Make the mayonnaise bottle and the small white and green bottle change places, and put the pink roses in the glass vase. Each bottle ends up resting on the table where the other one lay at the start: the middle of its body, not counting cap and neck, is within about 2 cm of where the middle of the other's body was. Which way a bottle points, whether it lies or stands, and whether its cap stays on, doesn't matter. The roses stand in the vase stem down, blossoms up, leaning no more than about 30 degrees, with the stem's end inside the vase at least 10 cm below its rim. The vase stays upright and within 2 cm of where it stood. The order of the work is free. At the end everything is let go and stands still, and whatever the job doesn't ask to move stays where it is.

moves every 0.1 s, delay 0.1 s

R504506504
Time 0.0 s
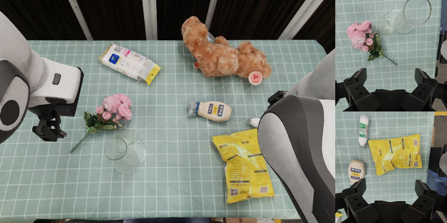C568 R563633285501600498497498400085e557546169 L440631296499600499494499400085e433546179

R509513508500501500500
R519527516500502500495
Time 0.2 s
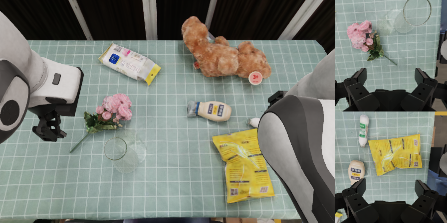C568 R564634286501600498497498400085e557545170 L440631296499600499494499400085e433546179

R526536521500503500495
R530542525501503500492
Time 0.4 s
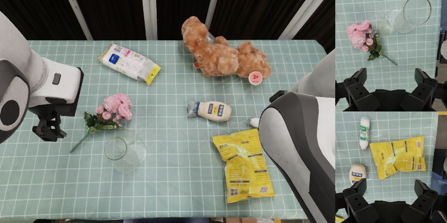C568 R568639289501600498495498400082e557543176 L440631296499600499494499400085e433546179

R531544527501503500495
R532544527501503500492
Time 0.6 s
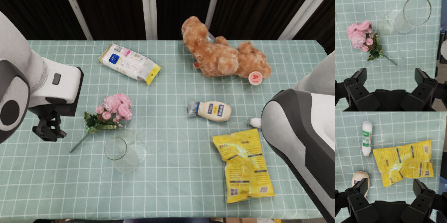C568 R574648294500600498492498400077e558540186 L440631296499600499494499400085e433546179

R533545528500504500500
R533544529501504500493
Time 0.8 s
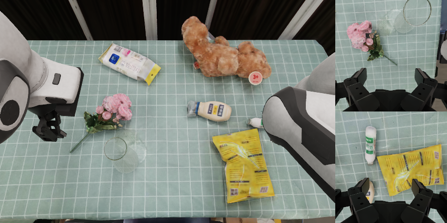C568 R580658300500600499489499401072e560539198 L440631296499600499494499400085e433546179

R532544528501503500500
R528540525501503500493
